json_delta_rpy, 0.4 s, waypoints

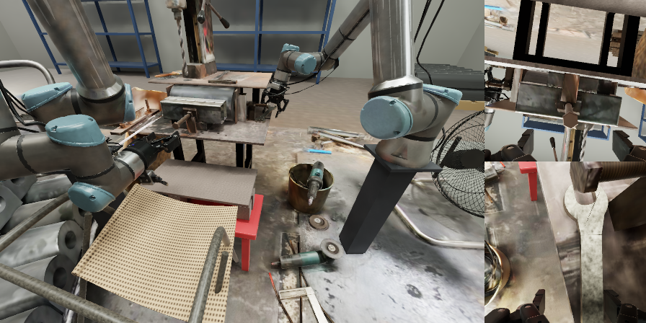R 432 -152 1, -4 23 -97, 43 88 19, 68. L 38 258 78, 98 -21 0, 20 97 -14, 87. Camera -557 5 368, 83 -1 -56, -1 -100 0

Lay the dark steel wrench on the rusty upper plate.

{"right": {"position": {"x": 0.8, "y": -0.1, "z": 12.1}, "rotation": {"roll": 0.0, "pitch": -0.3, "yaw": -0.3}, "grip": 0.38}, "left": {"position": {"x": -0.1, "y": -0.1, "z": -0.1}, "grip": 1.00}}
